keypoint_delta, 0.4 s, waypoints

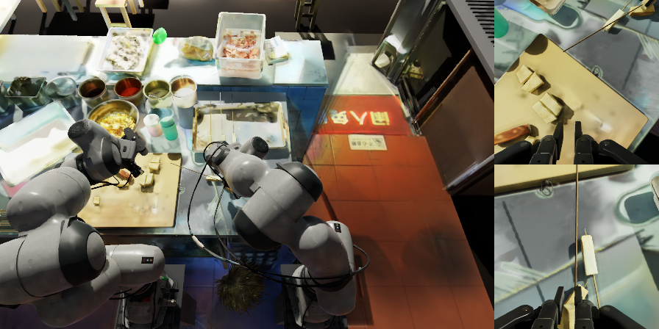R -67 1183 608, -39 92 8, 21 0 98, 16. L -392 1035 569, 19 97 15, 64 0 -77, 17. Camera 1255, 2 86 50, 100 -3 0

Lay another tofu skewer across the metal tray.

R496521507500500496501500504 L500500500497500503503500497
